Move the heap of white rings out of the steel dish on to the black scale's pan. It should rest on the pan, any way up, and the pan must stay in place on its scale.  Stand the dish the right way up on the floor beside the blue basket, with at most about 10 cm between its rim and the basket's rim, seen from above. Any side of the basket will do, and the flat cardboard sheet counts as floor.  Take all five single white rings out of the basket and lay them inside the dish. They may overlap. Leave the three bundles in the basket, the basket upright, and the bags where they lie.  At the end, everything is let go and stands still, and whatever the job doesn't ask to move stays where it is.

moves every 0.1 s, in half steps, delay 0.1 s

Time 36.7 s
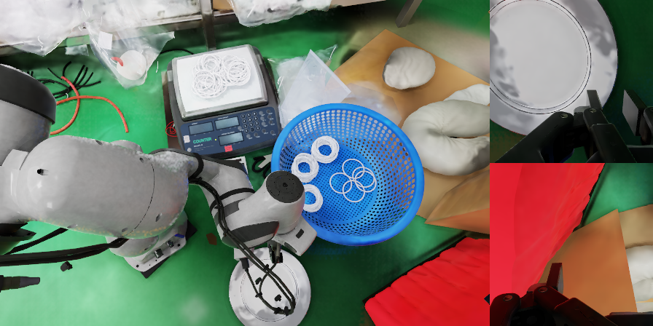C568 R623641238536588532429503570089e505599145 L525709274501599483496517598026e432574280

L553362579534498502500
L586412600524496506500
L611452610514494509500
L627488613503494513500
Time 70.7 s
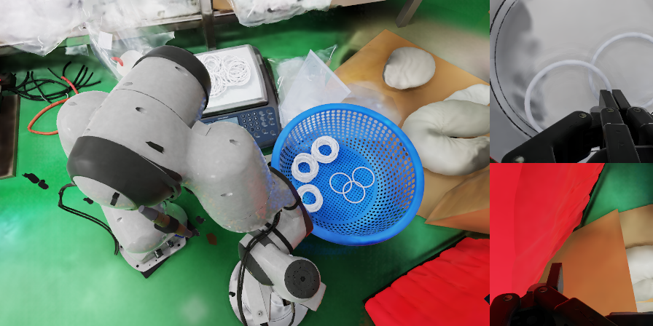C568 R623641238536588532429503570089e505599145 L529735253496600501475498597006e476579296

L518494481498500491494
L518494484498500491494
L515494487498500494494
L509496492
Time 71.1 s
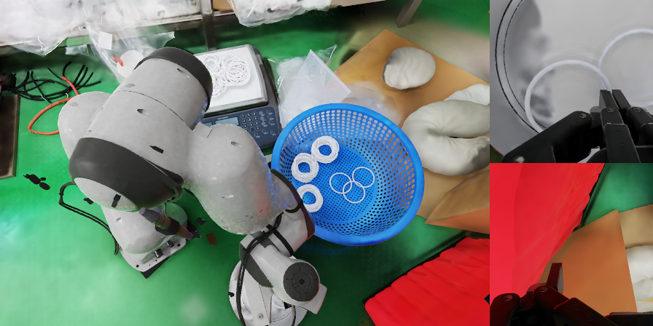C568 R623641238536588532429503570089e505599145 L530734251499600501475499597006e477579296

L505498496
hold
hold
hold
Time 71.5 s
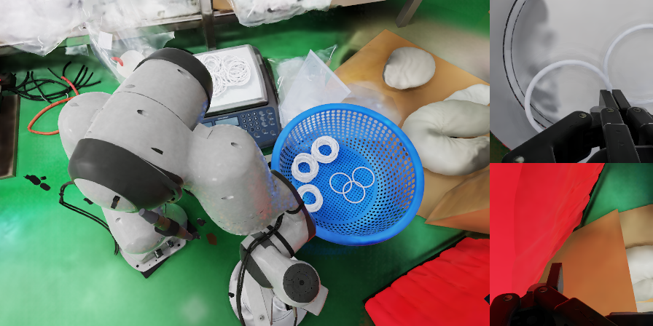C568 R623641238536588532429503570089e505599145 L531734251500600500475500597006e477579296

L498500501500500500515
L498498501500500500515
L498480501500500500514
L498460501500500500506
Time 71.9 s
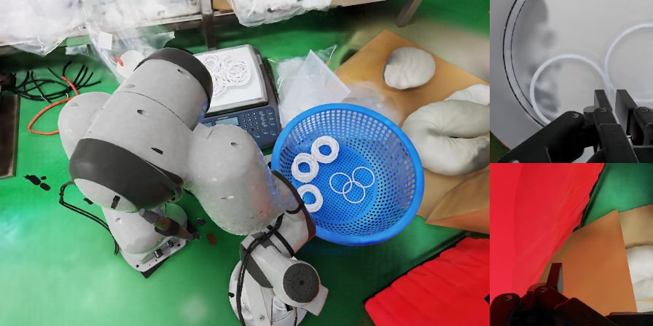C568 R623641238536588532429503570089e505599145 L531734251500600500475500597015e477579296

L506414513500504500500
L510378536504506499500
L518346572511512498500e250474331
L524320595513516497500e242490337
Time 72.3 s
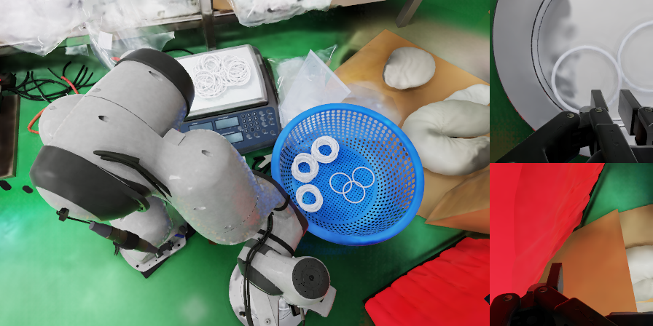C568 R623641238536588532429503570089e505599145 L533727247498600494473505596021e470576293

L543304608512520492500e274502368
L562300611509522489500
L568344624506522492500
L566396634501522502500
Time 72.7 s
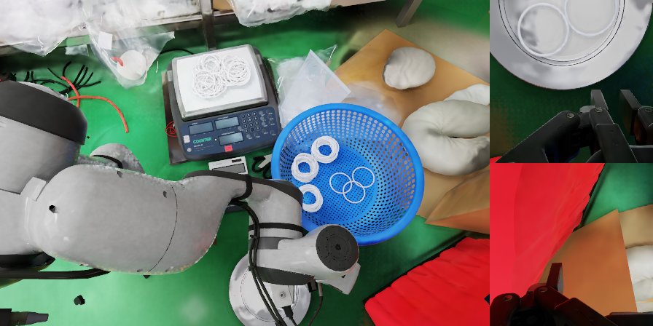C568 R623641238536588532429503570089e505599145 L543701265502600500479500598021e442574276

L570450645498520507500
L578486654496518511500
L593518647493518514500
L607538635491520514500
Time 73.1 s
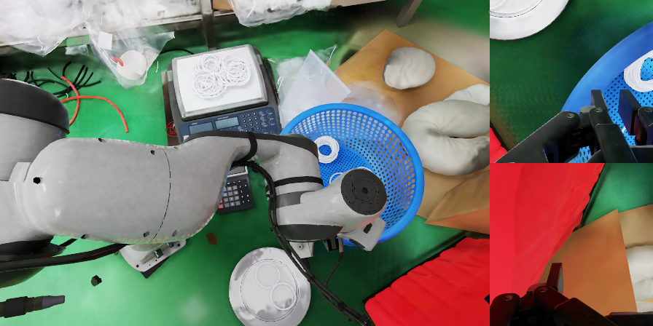C568 R623641238536588532429503570089e505599145 L555689288505600505487496599021e444574278

L624566609489520512500
L638588592487518509500
L648612567485516507500
L652628551484514506500
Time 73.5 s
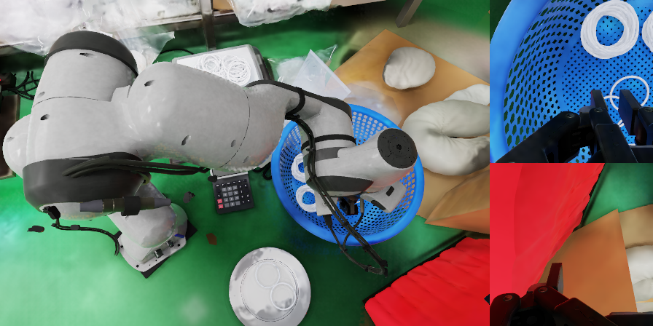C568 R623641238536588532429503570089e505599145 L571695307502600506496494600021e464575296

L635642531485510505500
L617652513488506505500
L584642496491504505500
L558626487494502505500
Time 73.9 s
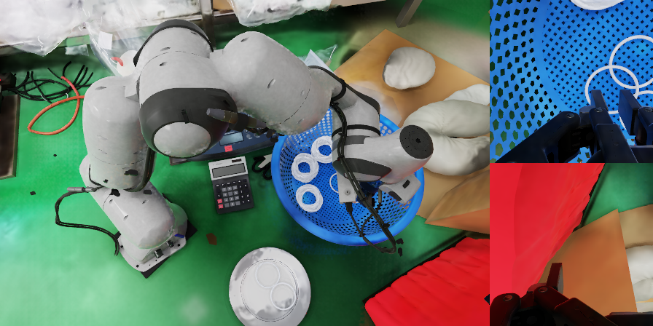C568 R623641238536588532429503570089e505599145 L589713313502600503502497600021e485587316

L536592487495500504500
L522564492
L513534499
L507518505
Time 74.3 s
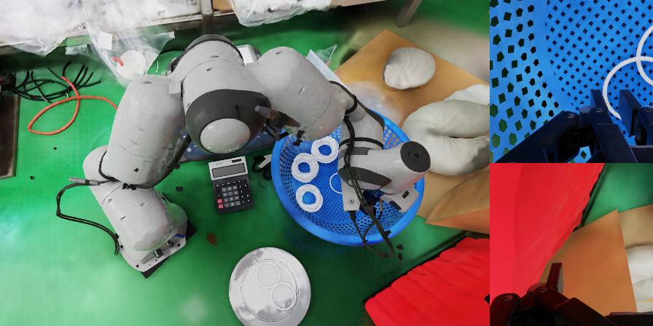C568 R623641238536588532429503570089e505599145 L594727311501600501503499600021e495596321

L502508506
L500508506
L497508505
L495510504
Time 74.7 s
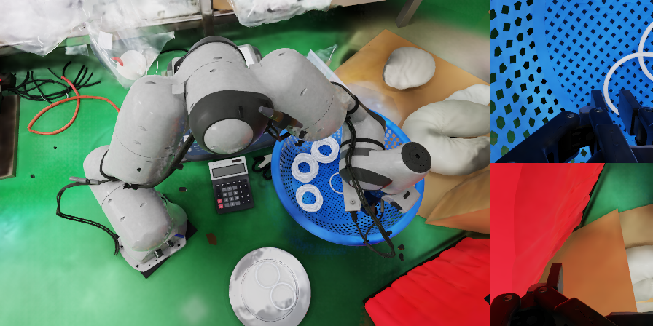C568 R623641238536588532429503570089e505599145 L595728311501600501503499600021e496597321

L495510504
L497508503
L498504501
hold
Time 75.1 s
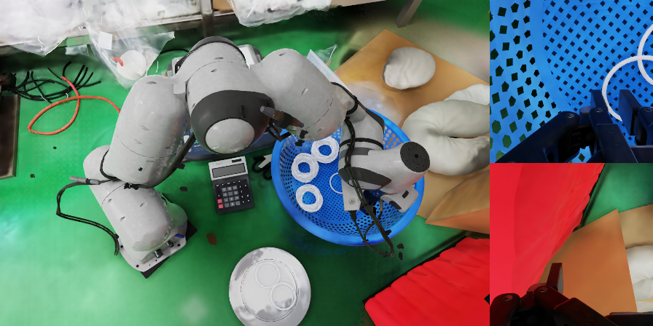C568 R623641238536588532429503570089e505599145 L595729311500600500502500600021e496598321

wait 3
L497512500
L497526500
L497532500
L502532499
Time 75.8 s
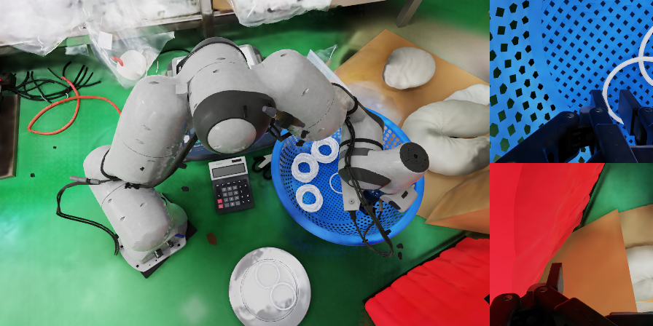C568 R623641238536588532429503570089e505599145 L595730312500600500503500600021e497599322

L504524499
L507518499
L507514499
L510512499
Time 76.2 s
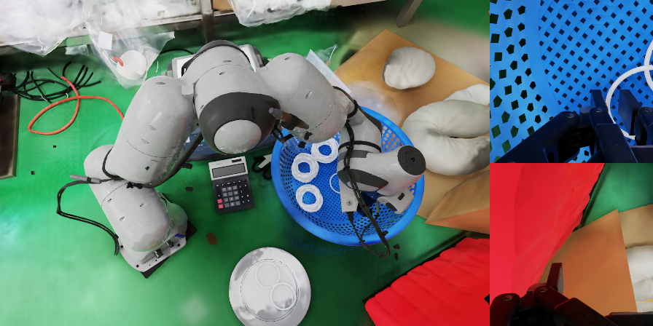C568 R623641238536588532429503570089e505599145 L594734312498600500503500600021e499600322

L509512498
L509512498
L507512499
L507510499
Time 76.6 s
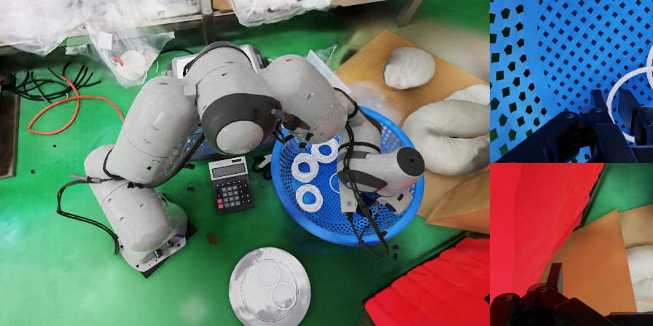C568 R623641238536588532429503570089e505599145 L594735312498600500503500600021e499601322

L507510499
L507512499
L507514499
L507516499
L507516499
L507518499
L507518499499498496479
L507518499499498496479
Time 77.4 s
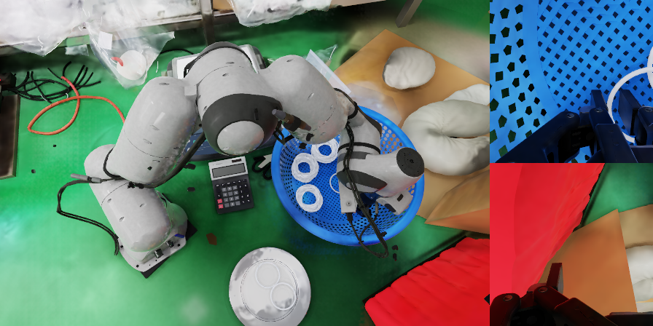C568 R623641238536588532429503570089e505599145 L594736311498600501503500600019e500601322

L506518500499498496482
L504518505499498496492
L505500506499498496495
L505480506499498496495
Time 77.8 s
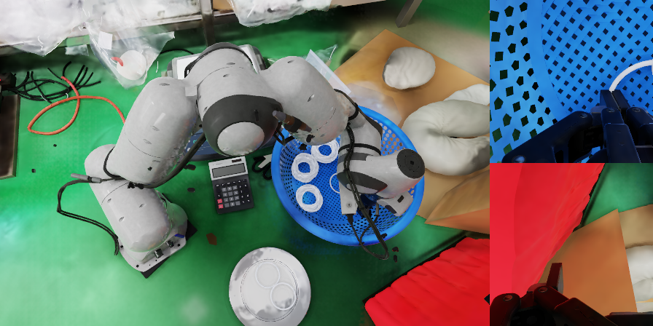C568 R623641238536588532429503570089e505599145 L594736311498600501503500600005e500601322

L501442510499498496495
L498406513
L481378521
L465364527
